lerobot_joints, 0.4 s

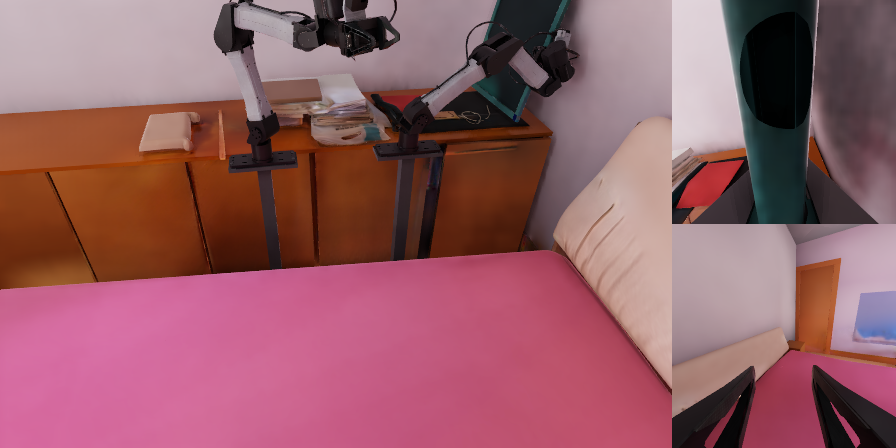R joints 52 75 68 18 27 -4, 321 56 645, 89 41 17, 42 -91 -1, 59. L joints 100 146 107 71 -79 44, -263 749 410, -100 -2 10, -4 98 -22, 16. Camera 1296 -175 926, -79 10 -61, 14 99 -1
{"right_j1.pos": 51.8, "right_j2.pos": 75.1, "right_j3.pos": 68.2, "right_j4.pos": 17.8, "right_j5.pos": 26.5, "right_j6.pos": -4.4, "right_grip.pos": 60, "left_j1.pos": 100.2, "left_j2.pos": 146.4, "left_j3.pos": 107.4, "left_j4.pos": 70.9, "left_j5.pos": -79.2, "left_j6.pos": 43.7, "left_grip.pos": 17}

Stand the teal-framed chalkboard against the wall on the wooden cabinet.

{"right_j1.pos": 51.8, "right_j2.pos": 75.1, "right_j3.pos": 68.2, "right_j4.pos": 17.8, "right_j5.pos": 26.5, "right_j6.pos": -4.4, "right_grip.pos": 61, "left_j1.pos": 100.2, "left_j2.pos": 146.2, "left_j3.pos": 106.7, "left_j4.pos": 66.1, "left_j5.pos": -74.5, "left_j6.pos": 43.5, "left_grip.pos": 0}
